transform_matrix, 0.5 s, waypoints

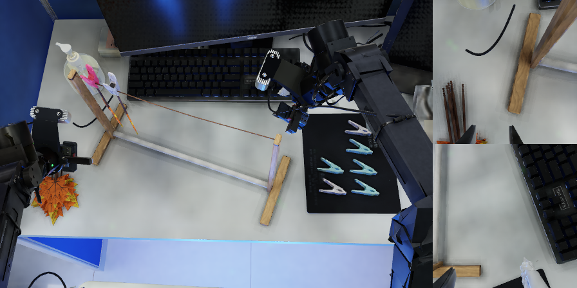R 423 -82 190, 15 50 -85, 95 -32 -2, 49. L 341 375 128, 59 -1 -80, -8 -100 -4, 24. Camera 7 -19 987, 38 8 -92, 5 -100 -6
right matrix: 0.282 0.947 0.151 0.423 0.805 -0.320 0.500 -0.082 0.522 -0.019 -0.852 0.190; gripper: 0.049
left matrix: 0.801 -0.077 0.593 0.341 -0.086 -0.996 -0.013 0.375 0.592 -0.040 -0.805 0.128; gripper: 0.024

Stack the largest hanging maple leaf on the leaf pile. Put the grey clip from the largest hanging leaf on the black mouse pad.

right matrix: 0.172 0.949 0.263 0.430 0.471 -0.314 0.825 0.059 0.865 -0.018 -0.501 0.289; gripper: 0.050
left matrix: 0.383 -0.404 0.831 0.355 -0.113 -0.913 -0.392 0.308 0.917 0.056 -0.396 0.188
